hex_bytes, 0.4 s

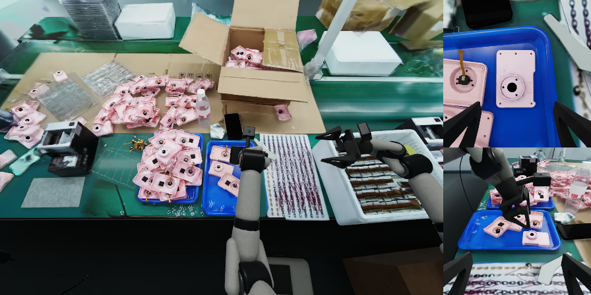R 339 529 285, -98 21 4, 4 0 100, 84. L 93 654 321, 7 87 49, 99 -1 -13, 70. Base. Camera 748, 0 88 48, 100 0 0

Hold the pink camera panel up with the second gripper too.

done
